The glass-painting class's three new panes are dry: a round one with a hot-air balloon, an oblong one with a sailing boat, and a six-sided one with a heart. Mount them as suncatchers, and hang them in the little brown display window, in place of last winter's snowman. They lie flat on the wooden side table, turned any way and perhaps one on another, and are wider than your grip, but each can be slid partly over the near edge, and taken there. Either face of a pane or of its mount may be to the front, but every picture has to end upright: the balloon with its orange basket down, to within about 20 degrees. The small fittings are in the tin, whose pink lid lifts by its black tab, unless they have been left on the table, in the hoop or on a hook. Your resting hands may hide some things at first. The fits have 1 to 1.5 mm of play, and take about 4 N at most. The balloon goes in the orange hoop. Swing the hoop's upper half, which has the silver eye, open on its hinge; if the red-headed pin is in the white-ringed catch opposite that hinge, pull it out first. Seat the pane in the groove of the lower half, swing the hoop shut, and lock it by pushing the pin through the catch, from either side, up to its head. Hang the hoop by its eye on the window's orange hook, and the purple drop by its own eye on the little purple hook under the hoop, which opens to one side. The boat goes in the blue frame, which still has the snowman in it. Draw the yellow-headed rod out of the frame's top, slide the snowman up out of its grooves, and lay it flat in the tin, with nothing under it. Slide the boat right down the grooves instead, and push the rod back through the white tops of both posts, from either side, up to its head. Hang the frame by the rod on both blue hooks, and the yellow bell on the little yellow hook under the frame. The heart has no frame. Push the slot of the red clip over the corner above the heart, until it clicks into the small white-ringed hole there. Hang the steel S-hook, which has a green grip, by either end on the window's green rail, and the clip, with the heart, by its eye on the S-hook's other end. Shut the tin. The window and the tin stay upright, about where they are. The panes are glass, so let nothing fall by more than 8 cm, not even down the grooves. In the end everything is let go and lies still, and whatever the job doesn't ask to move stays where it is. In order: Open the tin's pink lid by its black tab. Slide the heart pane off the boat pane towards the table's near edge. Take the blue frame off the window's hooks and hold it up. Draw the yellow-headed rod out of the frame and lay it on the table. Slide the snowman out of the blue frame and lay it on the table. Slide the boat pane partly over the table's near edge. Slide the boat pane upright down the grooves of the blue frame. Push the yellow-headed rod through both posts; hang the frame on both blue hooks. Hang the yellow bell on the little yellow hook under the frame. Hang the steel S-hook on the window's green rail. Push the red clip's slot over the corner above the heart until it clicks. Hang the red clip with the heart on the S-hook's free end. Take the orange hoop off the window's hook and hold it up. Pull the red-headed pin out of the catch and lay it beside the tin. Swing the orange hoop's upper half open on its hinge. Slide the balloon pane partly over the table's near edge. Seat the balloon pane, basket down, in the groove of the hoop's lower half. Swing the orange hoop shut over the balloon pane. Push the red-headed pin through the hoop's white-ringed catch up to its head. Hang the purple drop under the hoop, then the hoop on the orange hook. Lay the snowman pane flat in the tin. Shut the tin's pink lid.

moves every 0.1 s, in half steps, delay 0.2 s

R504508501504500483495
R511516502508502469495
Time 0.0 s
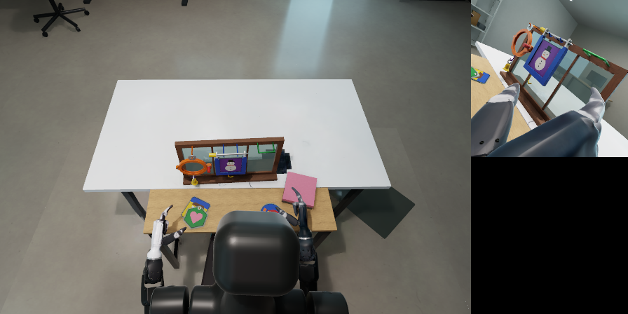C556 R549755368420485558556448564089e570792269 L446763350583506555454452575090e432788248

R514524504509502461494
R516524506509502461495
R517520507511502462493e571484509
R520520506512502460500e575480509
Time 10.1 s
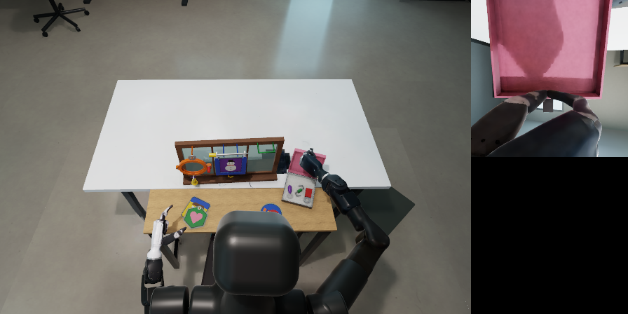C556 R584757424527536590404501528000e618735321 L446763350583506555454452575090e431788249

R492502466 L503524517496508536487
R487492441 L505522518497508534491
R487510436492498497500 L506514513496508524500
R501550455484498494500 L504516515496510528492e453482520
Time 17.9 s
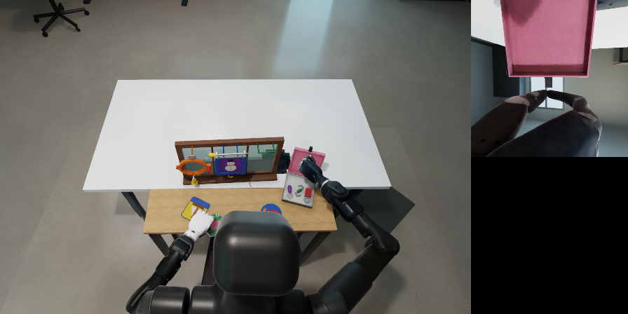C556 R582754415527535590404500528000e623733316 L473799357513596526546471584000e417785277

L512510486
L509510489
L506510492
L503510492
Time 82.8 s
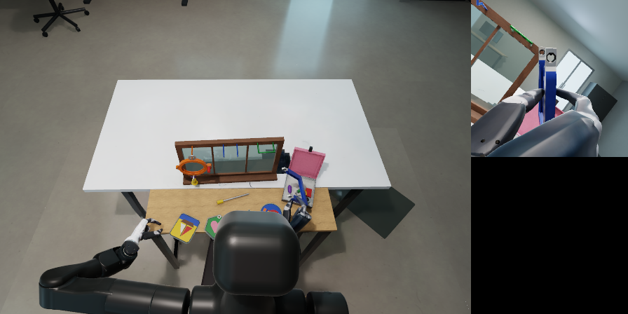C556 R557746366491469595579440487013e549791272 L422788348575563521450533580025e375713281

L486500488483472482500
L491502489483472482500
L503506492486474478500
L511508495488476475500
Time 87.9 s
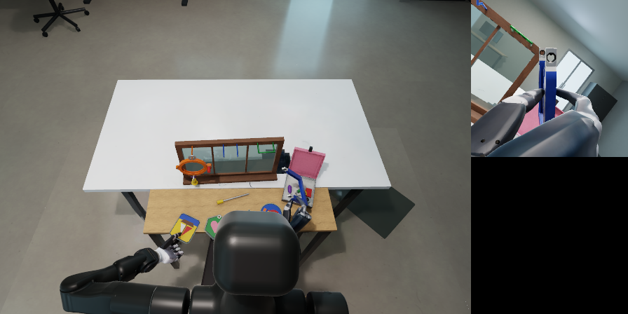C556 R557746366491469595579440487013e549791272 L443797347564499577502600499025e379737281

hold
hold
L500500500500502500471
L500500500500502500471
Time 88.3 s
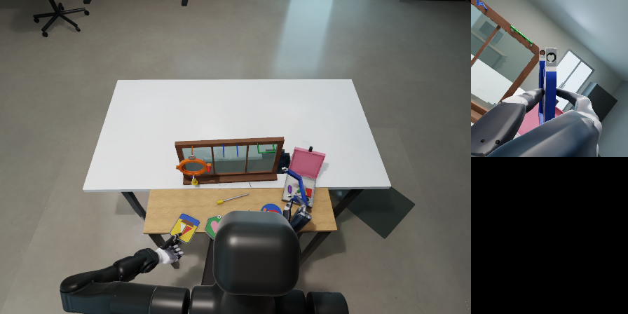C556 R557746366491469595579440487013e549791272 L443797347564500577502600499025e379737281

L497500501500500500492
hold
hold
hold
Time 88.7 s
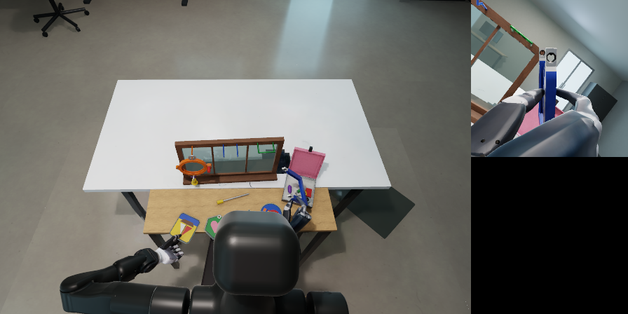C556 R557746366491469595579440487013e549791272 L443797347565500576502600499004e378735281

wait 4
L501452498503502499500
L503406495506502502500
L513394516522506503500
L523410542537512503500
L531430552540514500500e507524504
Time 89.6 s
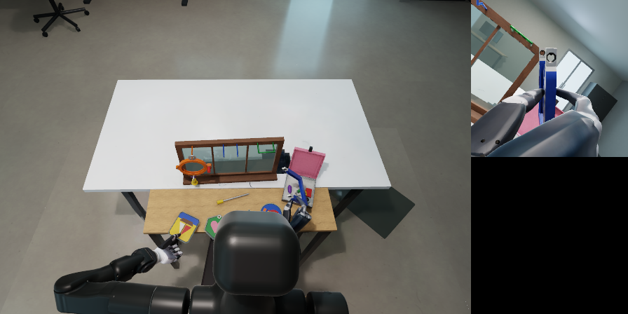C556 R557746366491469595579440487013e549791272 L444785346566497575501600503003e377731281

L537434553542514499500e508536506
L538438547540512498500
L538444540539512499500
L539436538542514499500
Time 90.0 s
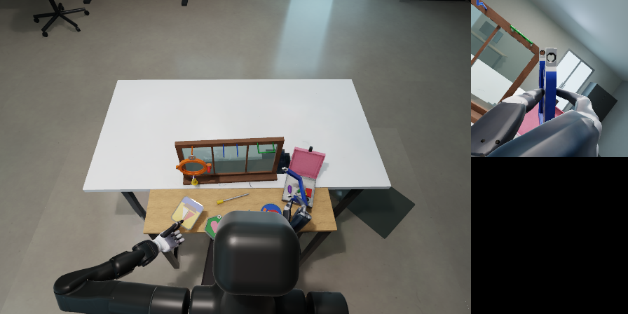C556 R557746366491469595579440487013e549791272 L449773355573479565501595530003e378733282

L541432537542514499500
L541432529540514500500
L540430527540516500500e515536517
L541430522540516500500e516538515
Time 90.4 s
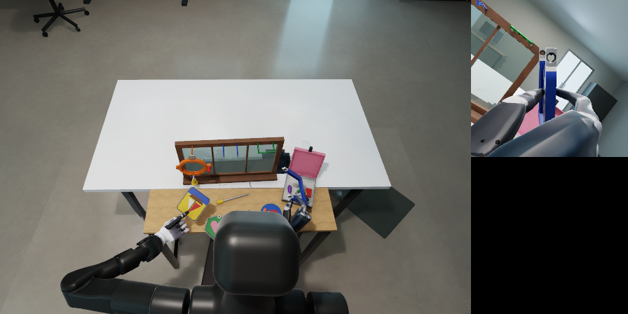C556 R557746366491469595579440487013e549791272 L456762361579464550503584555003e380738285

L538432518542512499500
L541436510539514499500
L542434509539514499500
L542432506542514502500
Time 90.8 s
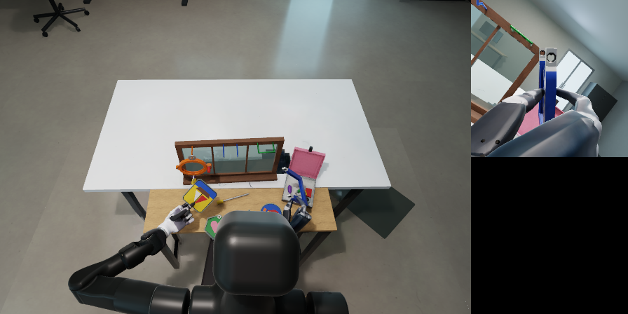C556 R557746366491469595579440487013e549791272 L463751364584455530509566575003e382743289

L542434502542514502500
L540438498542514502500
L539438495539514502500
L540440490539514502500
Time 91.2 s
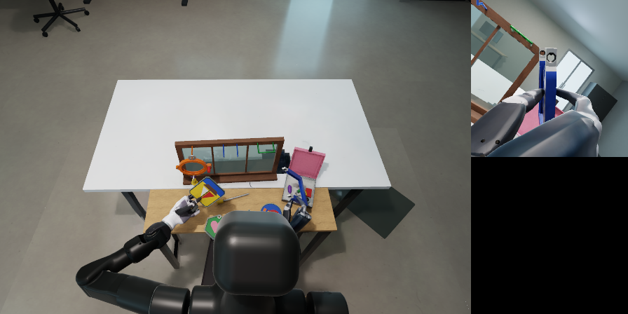C556 R557746366491469595579440487013e549791272 L470740363588452509515543589003e385746294

L539440488541514503500
L540446486541514503500
L539448485543512504500e524520533
L539450480543512504500e525520531
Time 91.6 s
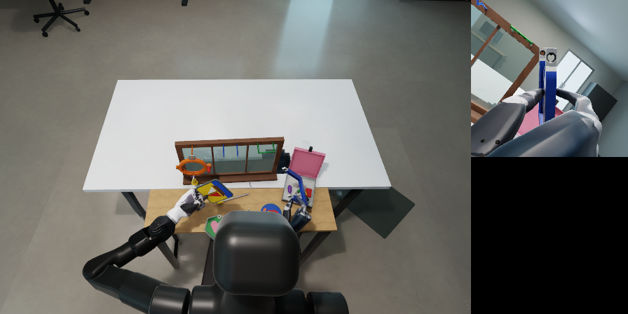C556 R557746366491469595579440487013e549791272 L478732361590457488522520595003e388749299

L539454478541512503500
L539460478540512505500
L539462478540512505500
L524472485525508502500
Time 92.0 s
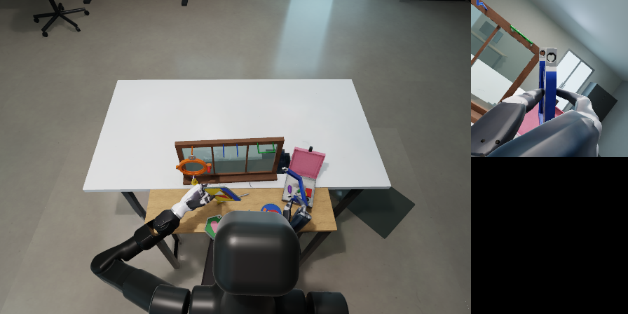C556 R557746366491469595579440487013e549791272 L485726357590468470529494595003e392751304

L512482493510504499500
L504492498
L501494498
L501496498
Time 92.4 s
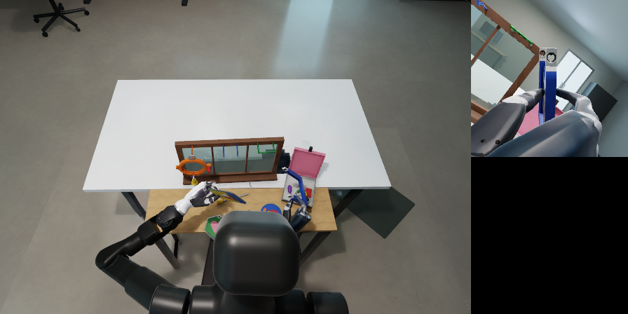C556 R557747366491469595579440487013e549791272 L487723356589473465532485593003e394751308

L502496497
L502496497
hold
L514490490517504504500
L528484480532508507500
L536480478538510508500
L537482481538508511500
L537486484538508511500
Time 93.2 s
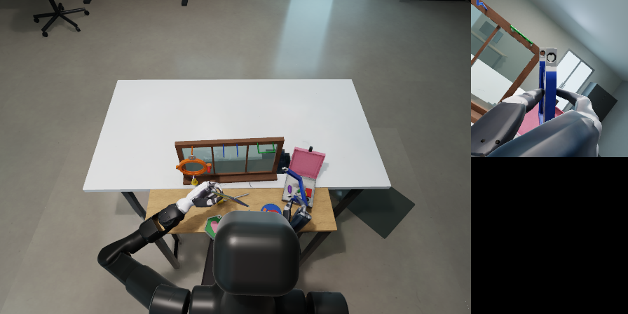C556 R557747366491469595579440487013e549791272 L491721353589484457537470588003e397751312

L535486483538508511500e531510533
L536490485538506511500e534512532
L535490490538504511500
L536494493537504513500
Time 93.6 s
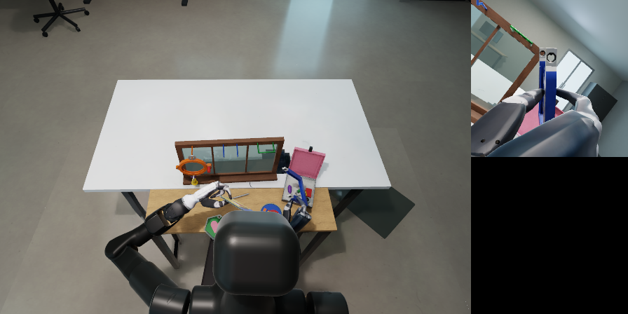C556 R557747366491469595579440487013e549791272 L498720349587505451545451574003e401751318

L536494493537504513500
L537498495537504513500e533498534
L535500497539502514500e536500533
L536498504538500511500
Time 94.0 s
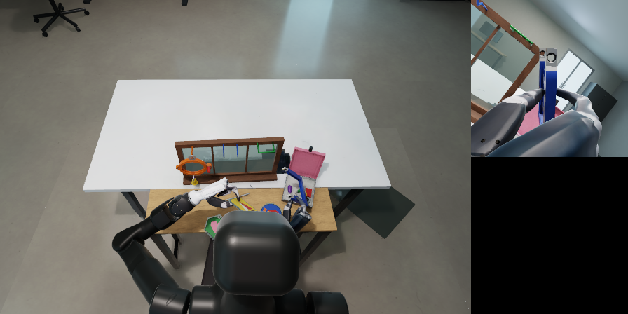C556 R557747366491469595579440487013e549791272 L505721348584528453553439558003e407750324

L534496506537500513500
L534498510537498513500
L536500512538498515500
L537502517538496515500
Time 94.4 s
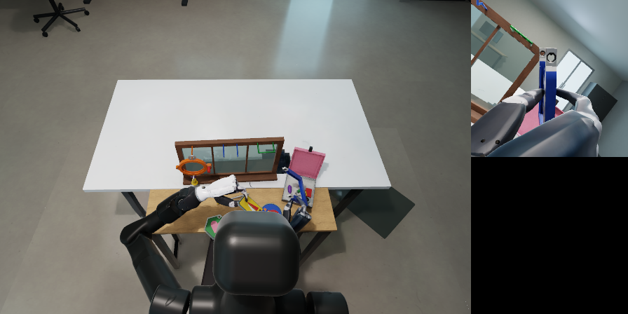C556 R557747366491469595579440487013e549791272 L511722350581547464559430541003e412748330

L534498520538494515500e534482532
L534496525536494514500e535482530
L534492528536492512500
L533488534537490513500
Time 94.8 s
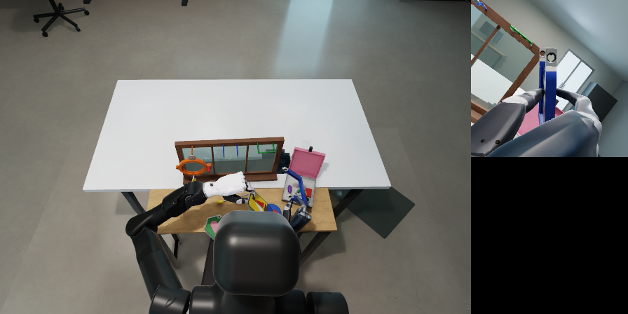C556 R557747366491469595579440487013e549791272 L517724355575564482566429525003e417744336

L533488534536490514500
L531484540536488514500
L532482543534486513500
L529478543533484512500
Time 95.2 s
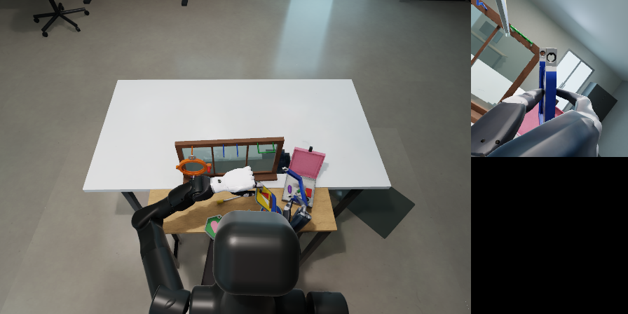C556 R557747366491469595579440487013e549791272 L523722362568573506572431511003e423739341

L524476535527486510500
L519478529522490507500
L515482524517490504500
L510486521512492503500
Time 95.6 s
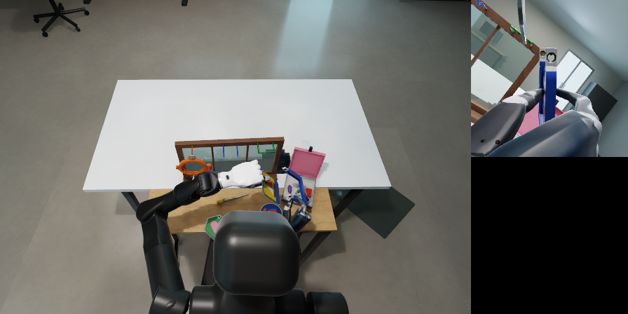C556 R557747366491469595579440487013e549791272 L527719370561575527576436505003e427733345

L509488516509494504500e504474508
L507488514509494504500e503474507
L506488516511494502500
L503486517510494499500
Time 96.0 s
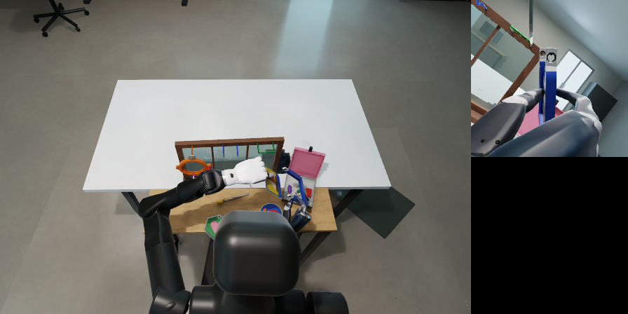C556 R557747366491469595579440487013e549791272 L529718373557575534579438503003e429729347

L506488516507494500500
L505490511506496499500
L503494507
L501496503
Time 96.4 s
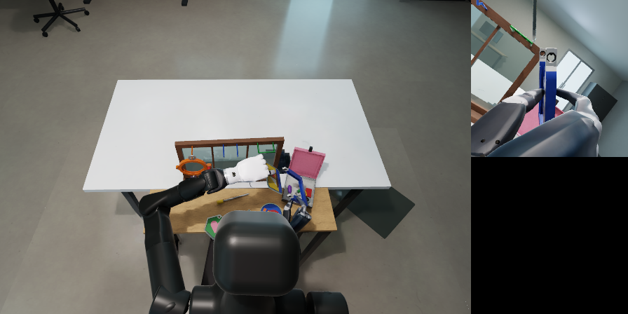C556 R557747366491469595579440487013e549791272 L530716376555573541579439502003e430727347

hold
L501496503
L501496503
hold
hold
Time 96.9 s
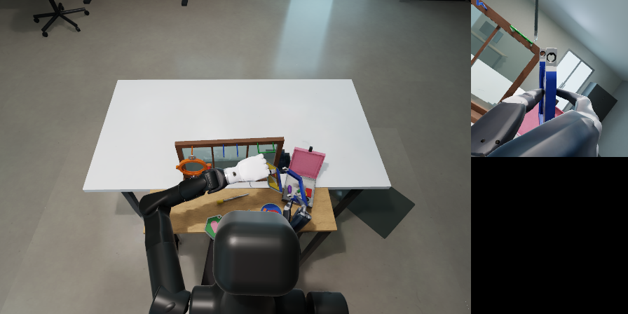C556 R557747366491469595579440487013e549791272 L530715376555573541579439502003e430727348

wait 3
L504504501
L511506502498500499500
L513510502
L513510502
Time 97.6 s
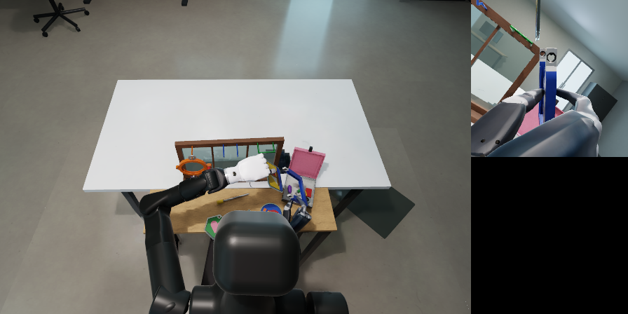C556 R557747366491469595579440487013e549791272 L531715376556572541579438503003e431727348

L509508501
L509508501497500498500
L511510502
L512512503
